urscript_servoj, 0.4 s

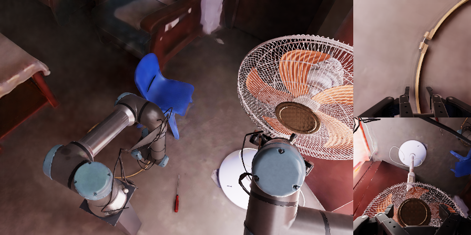R joints 105 -142 120 -104 -107 22, 238 -185 1074, 62 -14 -77, 22 97 0, 88. L joints 87 19 76 -185 -90 -12, 472 413 22, 0 0 -100, -16 99 0, 35. Camera -142 -61 1676, 49 23 -84, 42 -91 0
servoj([1.8244, -2.4754, 2.1000, -1.8203, -1.8684, 0.3829]) # right
rq_move(0) # right
servoj([1.5179, 0.3250, 1.3338, -3.2325, -1.5725, -0.2107]) # left
rq_move(154) # left

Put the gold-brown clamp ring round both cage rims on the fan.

servoj([1.5176, 0.3327, 1.3262, -3.2299, -1.5725, -0.2116]) # left
